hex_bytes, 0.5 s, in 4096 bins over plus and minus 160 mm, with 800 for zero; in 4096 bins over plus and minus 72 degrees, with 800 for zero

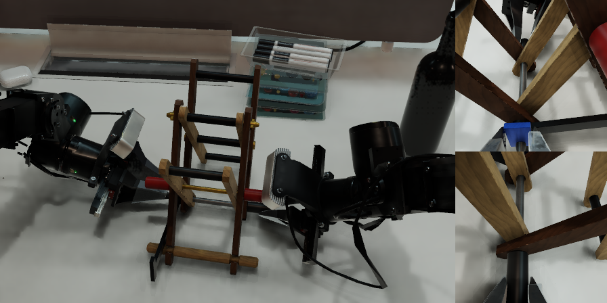R 59 603 512, -78 54 33, 16 -34 93, 16. L -92 587 538, 94 31 -16, -17 -1 -99, 17. Camera 625, 0 69 72, 100 0 0

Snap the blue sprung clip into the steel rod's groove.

800800800800800800A8382F8048037FC8167FAAF2
